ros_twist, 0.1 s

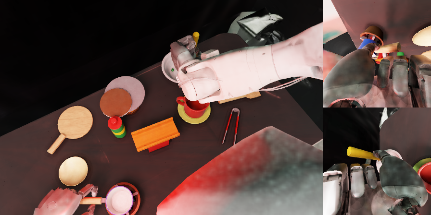R 581 -270 183, 45 -83 -34, -89 -45 -8, 16, tips -41 -85 195, -38 -108 195, -23 -78 100, -3 -80 92, 15 -86 82. L 313 245 100, -10 -39 -92, 88 -46 10, 16, tips -40 88 191, -40 114 194, -19 78 98, 0 79 92, 19 85 82. Camera 203 79 817, 34 -20 -92, -51 -86 0

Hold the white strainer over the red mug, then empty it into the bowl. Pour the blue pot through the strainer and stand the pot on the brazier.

right_twist: {linear: {x: -0.074, y: -0.148, z: -0.031}, angular: {x: 1.17, y: 0.29, z: -0.44}}
right_gripper: {position: 0.000}
right_thumb: {thumb_x: 0.000, thumb_y: 0.000, thumb_z: 0.000}
right_index: {index_x: 0.000, index_y: 0.000, index_z: 0.000}
right_middle: {middle_x: 0.000, middle_y: 0.000, middle_z: 0.000}
right_ring: {ring_x: 0.000, ring_y: 0.000, ring_z: 0.000}
right_little: {little_x: 0.000, little_y: 0.000, little_z: 0.000}
left_twist: {linear: {x: 0.002, y: -0.002, z: 0.005}, angular: {x: -0.01, y: -0.03, z: 0.00}}
left_gripper: {position: 0.046}
left_thumb: {thumb_x: -0.055, thumb_y: -0.101, thumb_z: 0.040}
left_index: {index_x: -0.042, index_y: 0.113, index_z: 0.031}
left_middle: {middle_x: 0.000, middle_y: 0.000, middle_z: 0.000}
left_ring: {ring_x: 0.000, ring_y: 0.000, ring_z: 0.000}
left_little: {little_x: 0.000, little_y: 0.000, little_z: 0.000}
